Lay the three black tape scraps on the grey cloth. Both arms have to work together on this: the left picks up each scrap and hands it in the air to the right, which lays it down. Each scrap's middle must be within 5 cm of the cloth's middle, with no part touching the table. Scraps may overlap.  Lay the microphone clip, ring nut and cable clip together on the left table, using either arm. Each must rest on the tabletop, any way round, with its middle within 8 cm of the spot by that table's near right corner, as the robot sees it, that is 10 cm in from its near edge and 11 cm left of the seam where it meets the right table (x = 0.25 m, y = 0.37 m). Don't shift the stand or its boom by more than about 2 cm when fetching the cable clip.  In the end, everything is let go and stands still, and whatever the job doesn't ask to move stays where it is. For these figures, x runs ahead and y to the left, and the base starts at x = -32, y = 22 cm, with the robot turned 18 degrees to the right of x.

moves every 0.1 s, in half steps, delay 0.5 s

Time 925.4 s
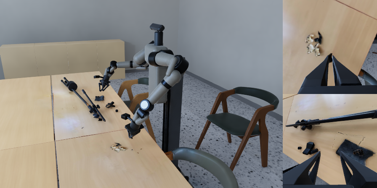C520 R412683769471578445446534577056e509623782 L482693583473590533573497568011e550578579

R530482430476496484500 L475476576520508517500
R530480430476496484500 L474478573520508517500
R531478430475496486500 L476480574520508517500
R531480430474496483500 L477478577520508517500
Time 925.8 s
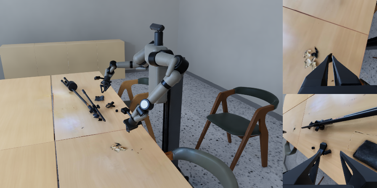C520 R418681757482572433449551569056e509624781 L478688596466583545577497564011e550578579

R531480430474496483500 L477478577518508516500
R530478430476496484500 L477476575518508516500
R530478430476496484500 L476476574520508517500
R531480430476496484500 L476476574520508517500
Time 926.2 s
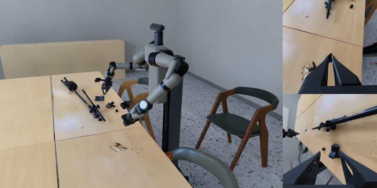C520 R425678742491562422455568559056e509627779 L472683611459571558581499558011e550582579

R530480434478496484500 L477476577520508517500
R530478434476496484500 L475472576520508517500
R528478434475496486500e497510489 L475470576520510517500
R528480434477496486500e499508491 L475470576519510519500
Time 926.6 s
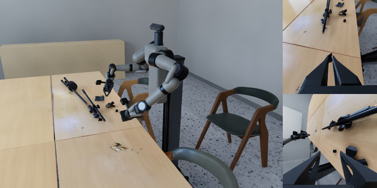C520 R430676731499551414462579547056e509629777 L468680624457560567584501554011e551588579

R529482438478496484500 L476472574519510519500
R526480439478496484500 L476474572520510517500
R530480436478496484500 L476476568518508516500
R528478435476498484500 L476476568518508516500
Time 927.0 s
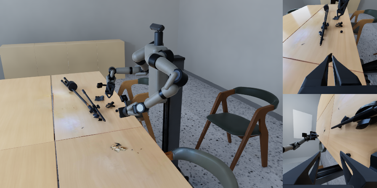C520 R437673716507534406472591531056e509634773 L463676639454544577587504549011e551599581

R530478436476498484500e500510487 L477476570518508516500
R528478435476496484500e496502494 L477476568518508516500
R521486448484496486500 L480478561516508514500
R511488468488498492500 L488484542512506508500
